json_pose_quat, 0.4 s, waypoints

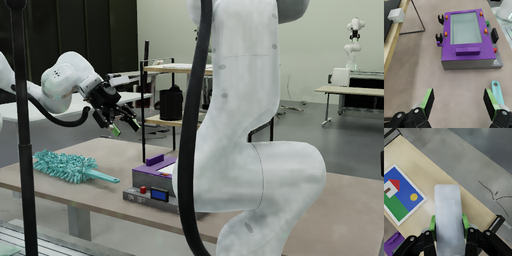R 664 -102 412, 37 40 -84, 73 -69 0, 46. L 408 156 148, -5 -76 -65, -100 6 0, 86. Camera -639 -652 458, 85 47 -22, 49 -87 0
{"right": {"position": [0.664, -0.102, 0.412], "rotation": [0.115, -0.880, -0.379, -0.261], "gripper": 0.046}, "left": {"position": [0.408, 0.156, 0.148], "rotation": [0.306, 0.621, -0.662, 0.286], "gripper": 0.086}}

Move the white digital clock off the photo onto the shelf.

{"right": {"position": [0.664, -0.103, 0.403], "rotation": [0.116, -0.880, -0.379, -0.263], "gripper": 0.006}, "left": {"position": [0.413, 0.172, 0.148], "rotation": [0.315, 0.616, -0.658, 0.296]}}
